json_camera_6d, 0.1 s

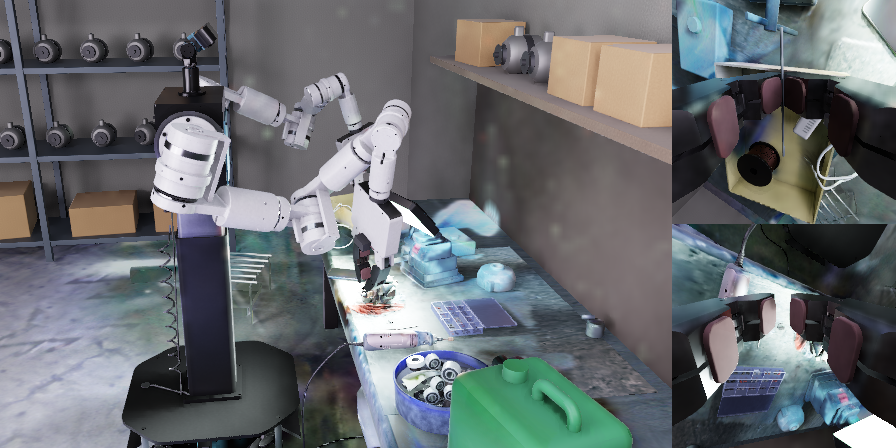R 82 153 1737, -6 76 65, -46 -60 65, 25. L 148 -60 2281, 30 84 45, -80 47 -36, 13. Camera 914, 0 -94 -34
{"right": {"position": [0.082, 0.153, 1.737], "rotation": [-0.885, 0.257, -0.387, -0.460, -0.600, 0.655], "gripper": 0.025}, "left": {"position": [0.148, -0.060, 2.281], "rotation": [0.517, 0.250, -0.819, -0.803, 0.473, -0.363], "gripper": 0.013}}

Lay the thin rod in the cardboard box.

{"right": {"position": [0.082, 0.153, 1.737], "rotation": [-0.886, 0.257, -0.387, -0.460, -0.600, 0.655], "gripper": 0.024}, "left": {"position": [0.165, -0.082, 2.343], "rotation": [0.487, 0.297, -0.822, -0.817, 0.488, -0.308], "gripper": 0.012}}
